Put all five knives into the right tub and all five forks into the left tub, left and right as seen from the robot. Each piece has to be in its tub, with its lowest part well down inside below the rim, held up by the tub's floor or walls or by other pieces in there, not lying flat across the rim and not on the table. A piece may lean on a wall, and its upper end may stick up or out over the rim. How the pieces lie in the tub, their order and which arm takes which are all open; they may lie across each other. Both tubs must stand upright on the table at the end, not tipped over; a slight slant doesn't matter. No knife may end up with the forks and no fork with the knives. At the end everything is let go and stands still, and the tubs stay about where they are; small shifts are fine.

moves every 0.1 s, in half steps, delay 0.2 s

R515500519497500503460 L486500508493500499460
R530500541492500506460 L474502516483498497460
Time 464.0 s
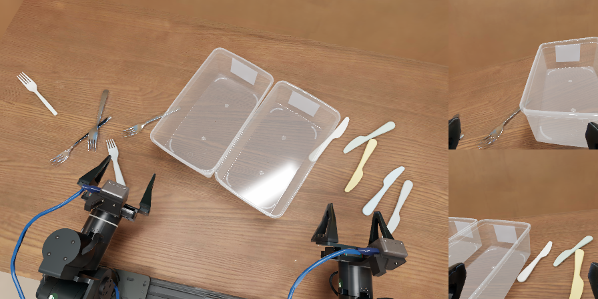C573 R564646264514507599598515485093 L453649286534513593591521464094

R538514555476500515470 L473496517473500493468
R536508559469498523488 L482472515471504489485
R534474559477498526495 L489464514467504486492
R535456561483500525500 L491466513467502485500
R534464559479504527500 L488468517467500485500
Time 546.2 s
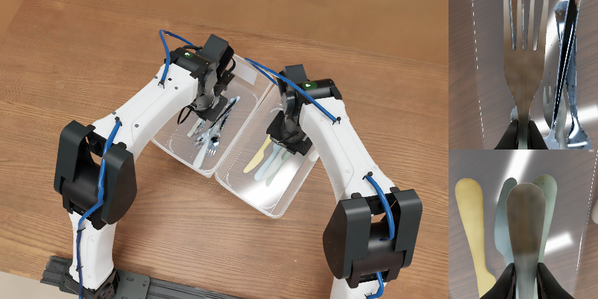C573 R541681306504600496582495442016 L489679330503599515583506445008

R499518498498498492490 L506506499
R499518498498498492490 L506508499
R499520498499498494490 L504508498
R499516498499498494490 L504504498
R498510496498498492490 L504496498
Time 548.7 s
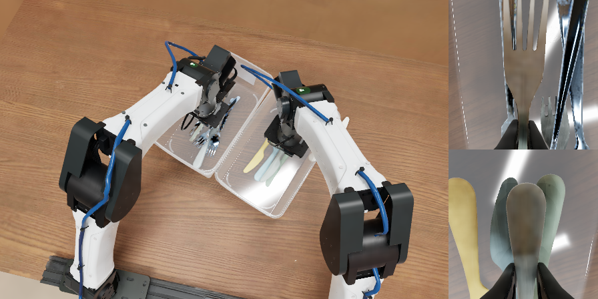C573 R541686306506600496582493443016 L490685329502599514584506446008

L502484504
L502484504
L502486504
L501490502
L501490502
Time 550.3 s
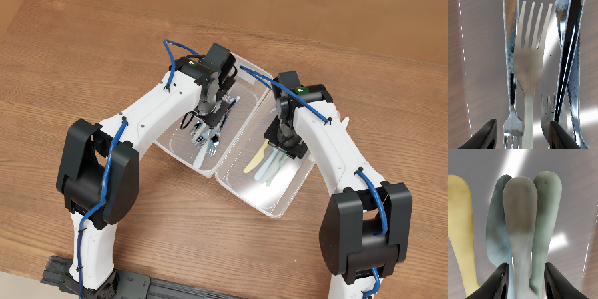C573 R541685304507599493582490444028 L490683329502599515584506446040

R512382525518502510500 L507446510507502492500
R506400523519502509500 L508456512506502493500
R519396527528504518500 L509458509504502494500
R531388521529506524500 L508458507503502492500
R541376518531506530500 L507454506503502492500
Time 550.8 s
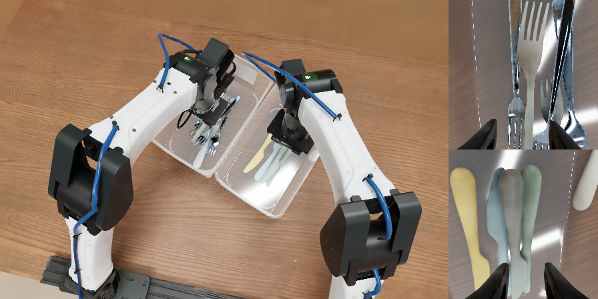C573 R542675304507599492582490443028 L489677328503599516584507446040

R555382519533506533500 L507446506505502491500
R560394521534502535500 L505444506505502491500
R565404517534502535500 L504446505505502491500
R569424517534500535500 L502450504504502489500
R570436519534498535500 L501450502502502490500
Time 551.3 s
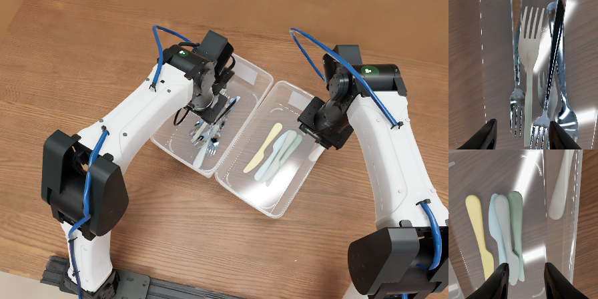C573 R554662306493600503577507437028 L489670327504598517584505446040

R571448511532498536500 L499450503502502490500
R543458507526494528500 L501462506503502492500
R540468506528494527500 L500462504503502492500
R546478510529494529500 L495462498503502492500
R557482509530496532500 L494456496503502492500
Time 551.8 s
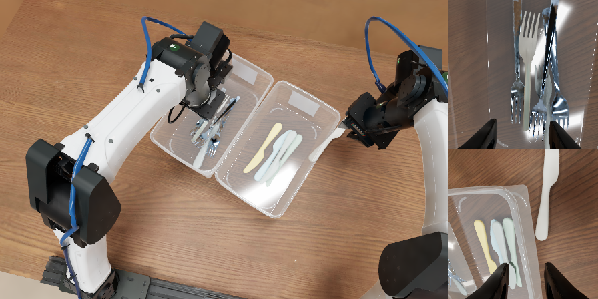C573 R570658308477596516570528435028 L489664326508598518584503446040

R548508509530500532500 L490456492503502492500
R521540508529498535500 L487464486501504493500
R494554501523496536500 L486472484499504494500
R487528501518496529500 L488488483497504497500
R490518502515498524500 L487500482495504498500
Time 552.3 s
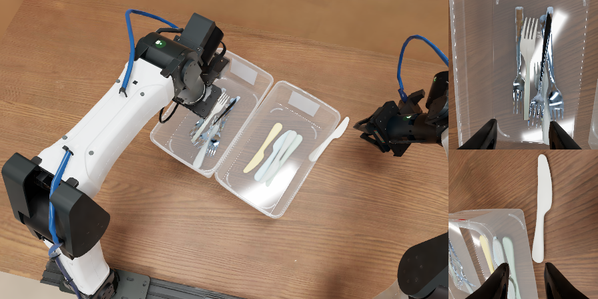C573 R580666310463588530563547438028 L487655325512597522585502447040

R494518507515498519500 L487508482495504498500
R497524503513498518500 L487508482495504498500
R500522500512498517500 L490502487
R501516502511498515500 L492500493
R501508502510500513500 L493502494
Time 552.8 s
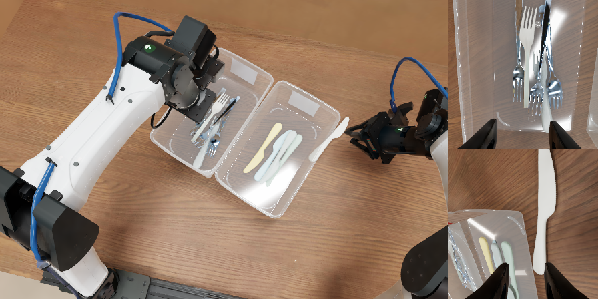C573 R579674310454582534557557441028 L485653321512597521584501446040

R502504504512500512500 L494504496
R501504502509500511500 L496506495
R503504501509500511500 L496506495
R503506503509500511500 L496504495
R503500503509500511500 L497504497
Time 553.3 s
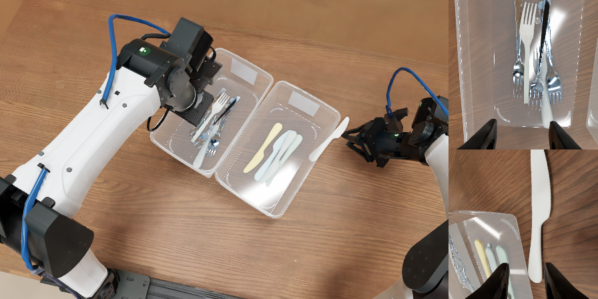C573 R578678310452580536555560442028 L484653319512597521584501446040

R503494501507500510500 L498504501
R503490503508500507500 L498506501
R503488503508500507500 L498506501
R505488502508500507500 L498506501
R503488503508500507500 L498506501
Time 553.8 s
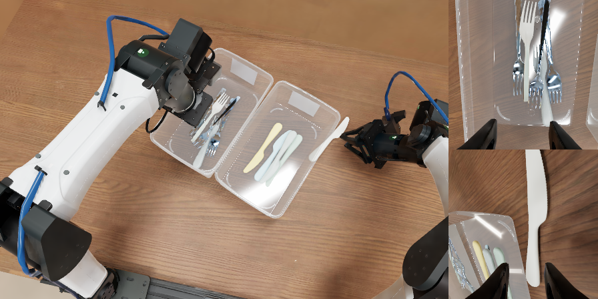C573 R578680310450579537554561443028 L484652319513597521584501446040

R505488502508500507500 L498506501
R505488502508500507500 L498506501
R505488502508500507500 L500506500
R505488502508500507500 L501504502
R505488502508500507500
R503490503507498506500
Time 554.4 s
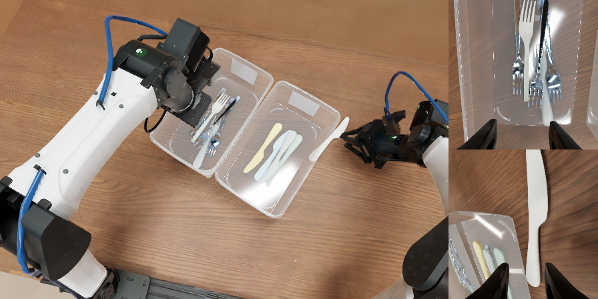C573 R578680310450578537554562443028 L483653319514597520584500445040

R499492503505498502500
R497496503
R499496503
R498496501
R498496501
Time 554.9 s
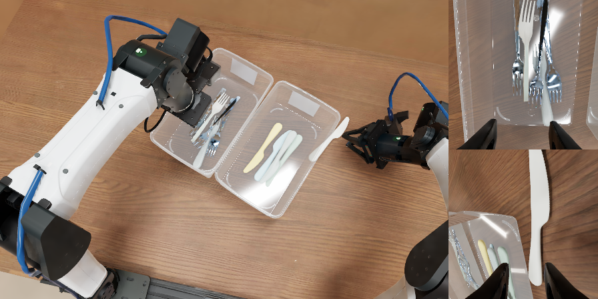C573 R579679310448576539552564444028 L483653319514597520584499445040

R498496501
R498496501
R499496503
R499496503
R499496503
R499496503
R499496503
R499496503
R489494509503500501477
R479494516503500501477
R464500523502500504492
R449504528498502505505
R445524525497502508505
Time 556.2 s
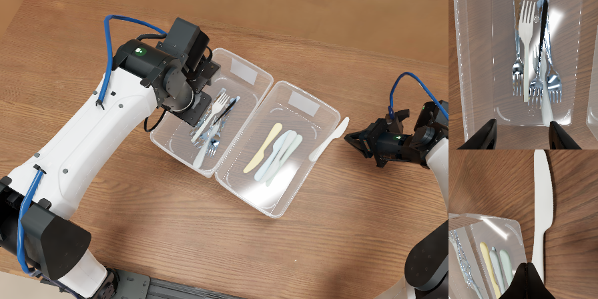C573 R579679312449575541553566446001 L484653319514597520584499445040

R452542520495502509505
R470540507493504508500
R478546501490504507500
R483542501494504505500
R481542502493502503500
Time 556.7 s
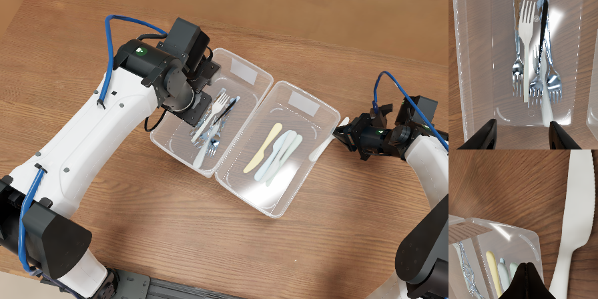C573 R572683317447573543552568448001 L484653319514597520584499445040

R481536498491502504500
R483532497493500503500
R487528495493500503500
R486530493492500502500
R485530491492500502500
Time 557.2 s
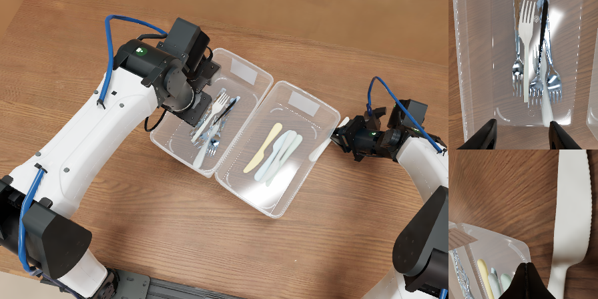C573 R571688318447573543551568447001 L484653319514597520584499445040

R485530491492500502500
R488530492492500502500
R489526494492500502500
R489522494494500501500
R489516496
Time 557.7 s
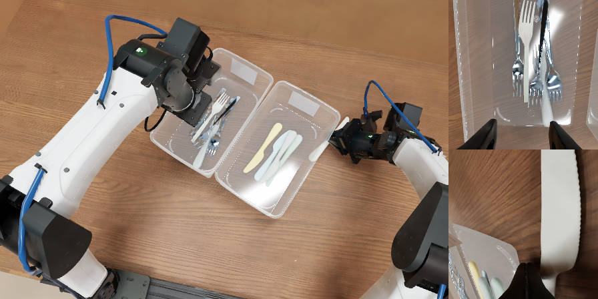C573 R570691317447573542550568446001 L484653319514597520584499445040

R489516496
R489516494494500501500
R489516494494500501500
R489516494494500501500
R489516494494500501500
R489516494494500501500
R491516495494500501500
R493516494
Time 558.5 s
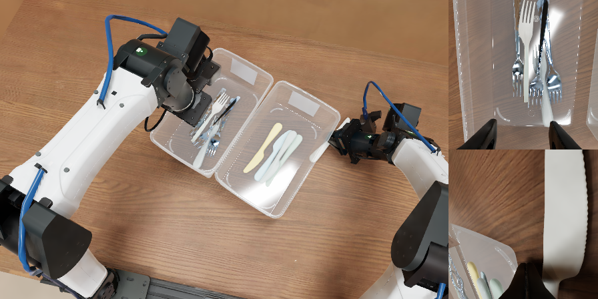C573 R570692317446573542550568446001 L484653319514597520584499445040

R498514495
R498514495
R498514495
R498516495
R498516495
R498514495
R498514495
R498514495
R498514495
R498514495
R515512480495504489500
R532512468497506479500
R544512456490506474500
R557512446479506468500
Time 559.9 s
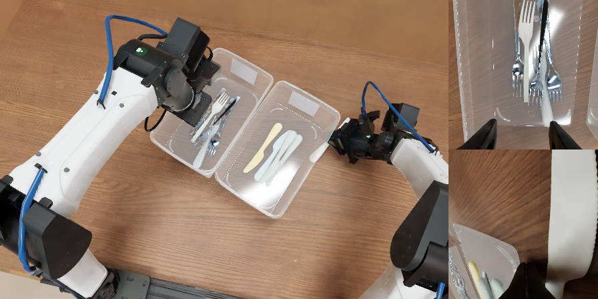C573 R569692317446572543550569447001 L484653319514597520584499445040

R565510446474504461500
R577512447471504456500
R588512451468504449500
R595512452466504445500
R600512450464506440500
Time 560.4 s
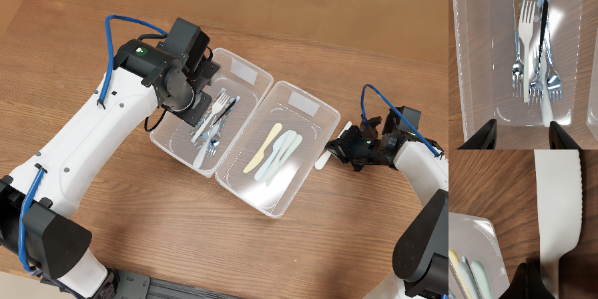C573 R571692310452581533557557441001 L484653319514597520584499445040

R601514447462504436500
R588492457470504443500
R573472467477504454500
R559446475477502455500
R547418487479502455500
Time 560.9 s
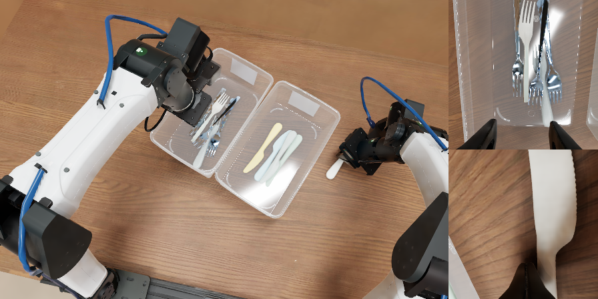C573 R579692303471594516567532433001 L484653319514597520584499445040

R538392507488502455500
R525380517495500456500
R525404517503502468500
R529428520511504475500
R530442517514504483500
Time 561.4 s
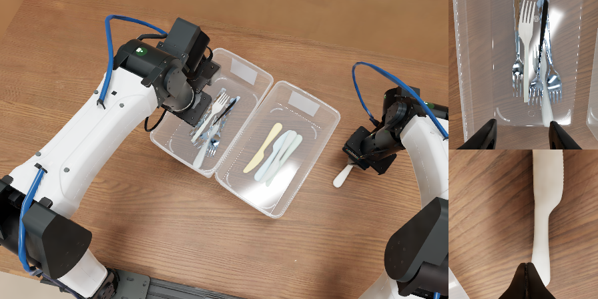C573 R581682296491599494572503431001 L484653319514597520584499445040

R526446514514504487500
R523446516515504489500
R521446517516504491500
R521444517516502491500
R521444517516502491500
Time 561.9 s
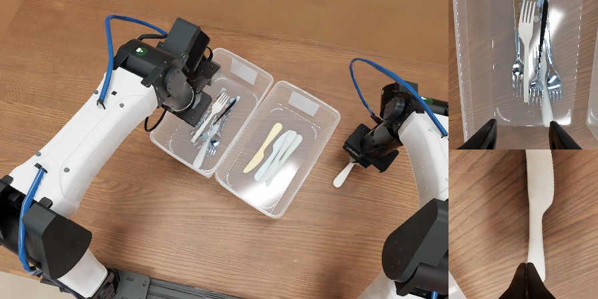C573 R583681296495600493572498431001 L484653319514597520584499445040

R521444517516502491500
R521444517516502491500
R521446517516502491500
R521446517516502491500
R516448517514502492500
R516454515512502492500
R515456513512502492500
R515458513513502494500
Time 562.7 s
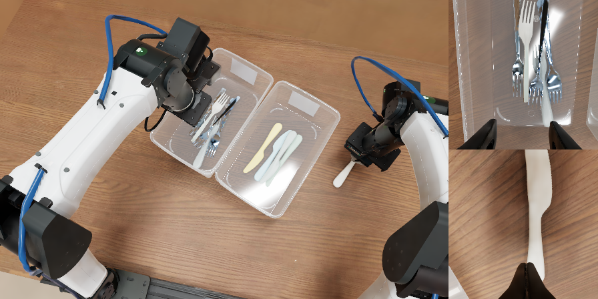C573 R583680297497600494572498431001 L484653319514597520584499445040

R514460511513502494500
R514458511513502494500
R513460509511502495500
R511460510511502495500
R511460510511502495500
R511460510511502495500
R512460512511502495500
R512460512511502495500
R512460512511502495500
R512466501513500494540
R511470491513500494540
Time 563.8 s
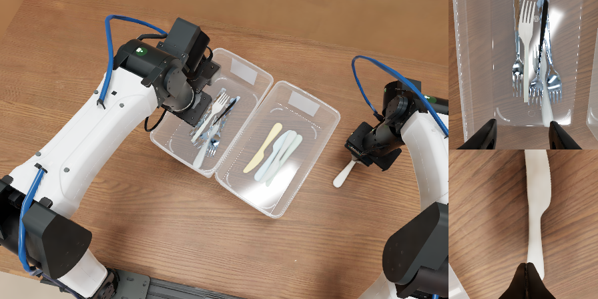C573 R583679297497600494572498431001 L484653319514597520584499445040

R509494485511496495519
R508520488506494495500
R509518491505494496500
R509522491503496497500
R512526497503496497500
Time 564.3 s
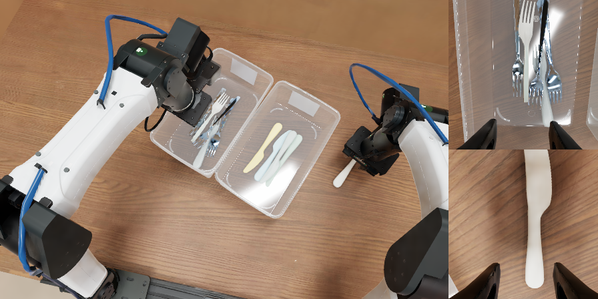C573 R583682295498600498573500431041 L484653319514597520584499445040

R511528495
R511520495
R509524491
R509528491
R508530488
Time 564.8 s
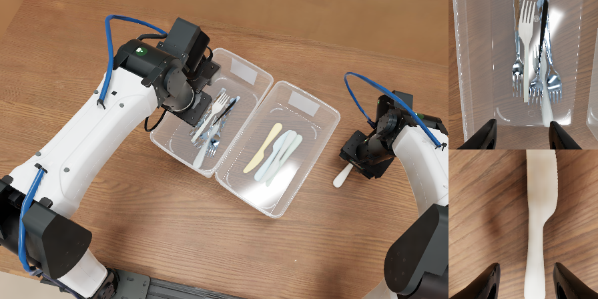C573 R583686296498600500574501433041 L484653319514597520584499445040

R508528488495498498500
R508526490495498498500
R509526491
R508526490
R508522490
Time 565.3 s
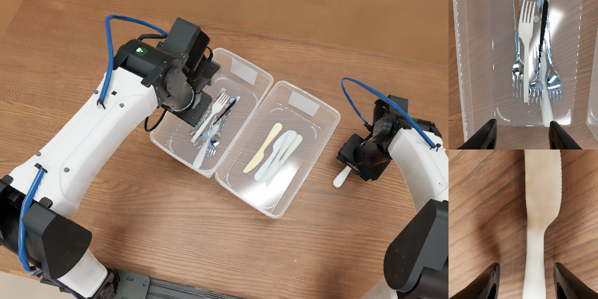C573 R583690295498600499574501433041 L484653319514597520584499445040

R508516490
R508512494
R510510493
R510510493
R508510494
R510510493
R510510493
R508510494
R508510494496498500460
R510510493496498500460
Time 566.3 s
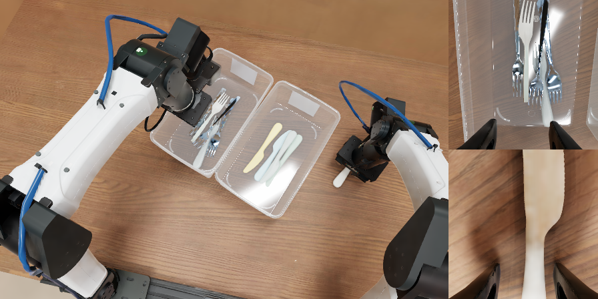C573 R583692295498600499574500433041 L484653319514597520584499445040

R508510494497498499483
R506510495497500499485
R508510494497500499485
R508512494497500499485
R506484495
R506458493
R502414499
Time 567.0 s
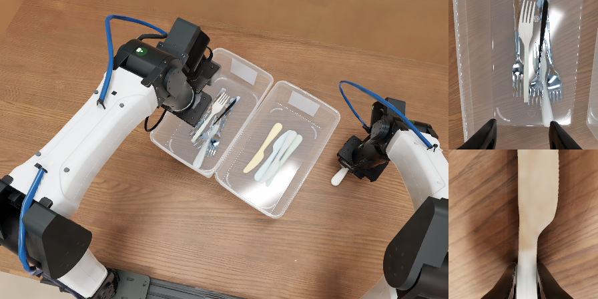C573 R583692294499600498574500433016 L484653319514597520584499445040

R503374516507498497490
R494348529516498497490
R483336534523496496490
R454346534523494496490
R432360533522494499490
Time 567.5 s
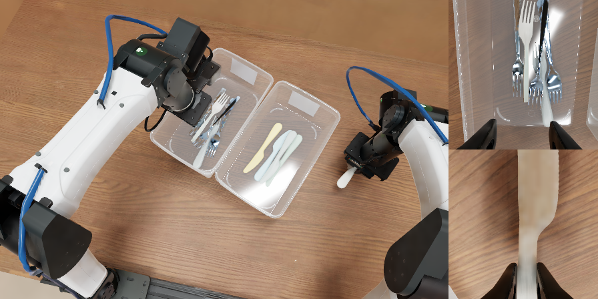C573 R581677291497599490575496434016 L484653319514597520584499445040

R419394530518496501490
R418420528518498501490
R421434521516502501490
R421446519515502504490
R417452520515502504490
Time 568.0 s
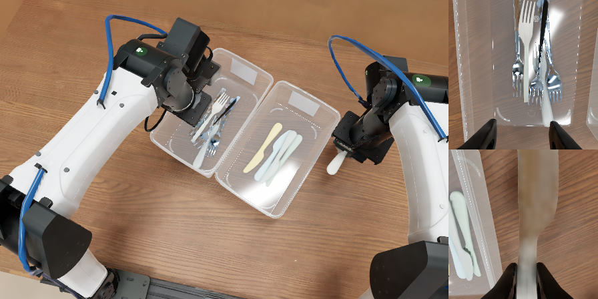C573 R567660295499600494579498439016 L484653319514597520584499445040

R416458519515502504490
R413472518513502505490
R416486519511504506490
R419496520511504506490
R428516520511504506490
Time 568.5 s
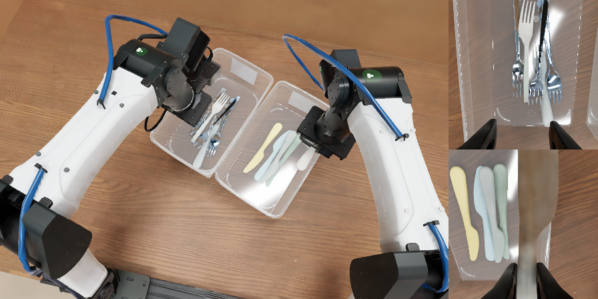C573 R549657298499600497581499442016 L484653319514597520584499445040

R434538515507502506490
R443556504
R453570499498502505490
R462582500
R473584495495502502490
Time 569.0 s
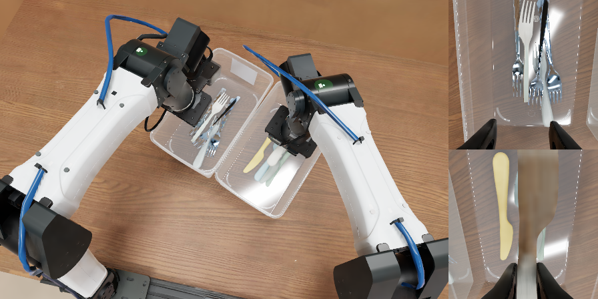C573 R535663302497600505582505443016 L484653319514597520584499445040

R482560495
R489550494
R493544499
R494546496
R495544494
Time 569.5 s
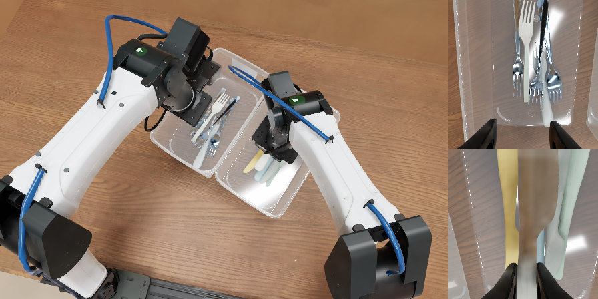C573 R530676302496600505582506443016 L484653319514597520584499445040

R493536494
R494528496
R494526496
R496526495
R496528495
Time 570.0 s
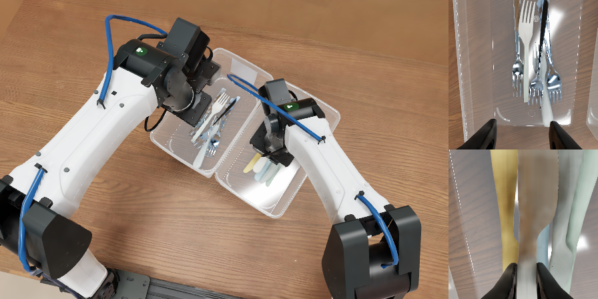C573 R530682302496600504582506443016 L484653319514597520584499445040

R496526495
R496520495
R496514495
R496510495
R497510497
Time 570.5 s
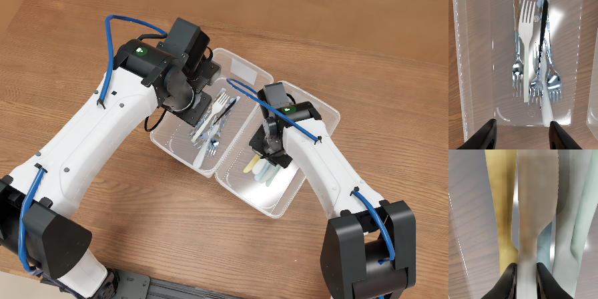C573 R529685302496600504582505443016 L484653319514597520584499445040

R497508497
R497508497
R497506497
R497506497
R498506496
R499506498
R499504498
R497504499
R497504499
R497504499
R497504499
R497504499
R497504499
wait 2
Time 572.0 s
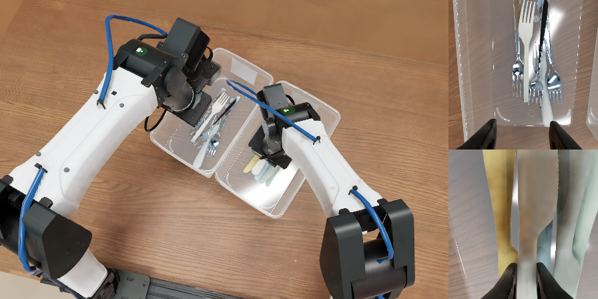C573 R529686302496600503582505443016 L484653319514597520584499445040

hold
hold
R502500499500498500527
R502500499500500500527
R502500499500498500520
hold
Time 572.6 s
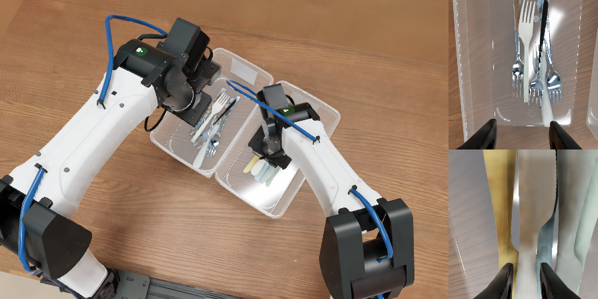C573 R529686301495600503582506443031 L484653319514597520584499445040

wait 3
R502474499503500497500
R502450499506500495500
R499410498512500488500
R495370504521500484500
R490334511535502480500
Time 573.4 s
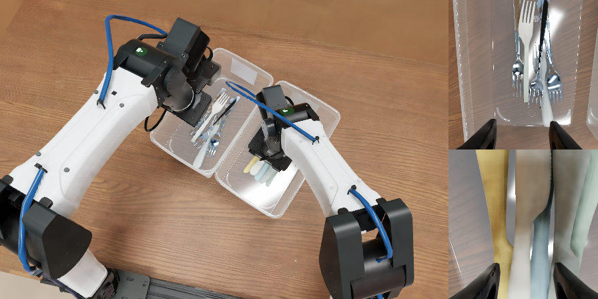C573 R529686299496600500582503443042 L484653319514597520584499445040

R493360523535504486500
R497366512534506482500
R489388481528506479500
R471388456529506478500
R476404471528506485500
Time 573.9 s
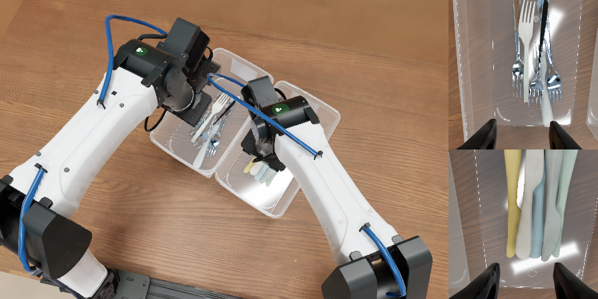C573 R525668296506600507583499445042 L484653319514597520584499445040

R499432489523508492500
R519462502515510493500
R523472507511508495500
R522472505509508496500
R520472504509506496500
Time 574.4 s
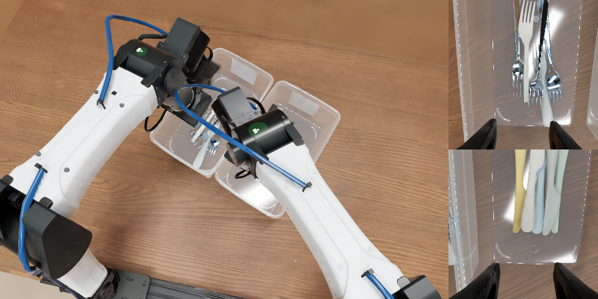C573 R519658291512598515584498446042 L484653319514597520584499445040

R520472504509506496500
R520472504509506496500
R520472504509506496500
R520472504509506496500
R520472504509504496500
R520472504509504496500
R520472504509504496500
R520472504509504496500
R520472504509504496500
R517474503507504497500
R514478502506504499500
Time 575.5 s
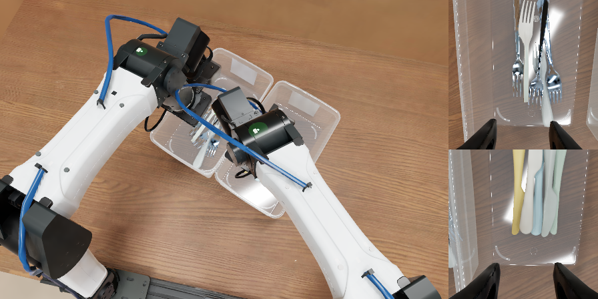C573 R520658291513598516583498445042 L484653319514597520584499445040

R508488503
R503492503
R503494503
R503494503
R503494503
R503494503
R503494503
R503494503
R501496502
hold
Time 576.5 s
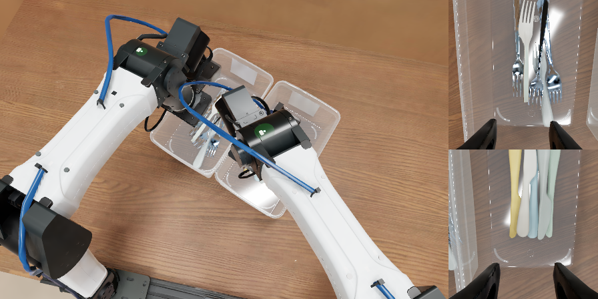C573 R521655291514597519583499444042 L484653319514597520584499445040

hold
hold
hold
hold
hold
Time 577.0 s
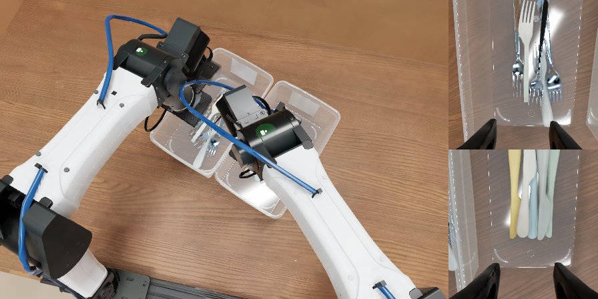C573 R522655291514597519582499443042 L484653319514597520584499445040

hold
hold
hold
hold
hold
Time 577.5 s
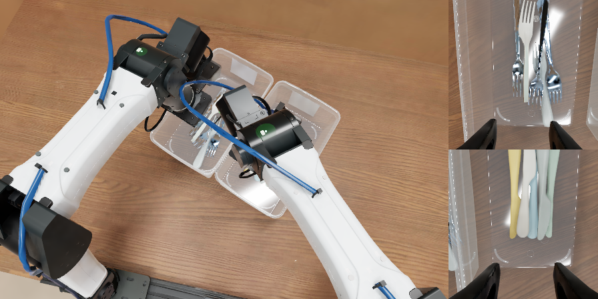C573 R522655291514597519582499443042 L484653319514597520584499445040

hold
hold
hold
hold
hold
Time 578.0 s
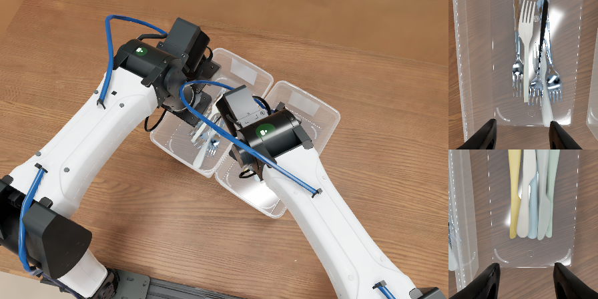C573 R522655291514597519582499443042 L484653319514597520584499445040

done
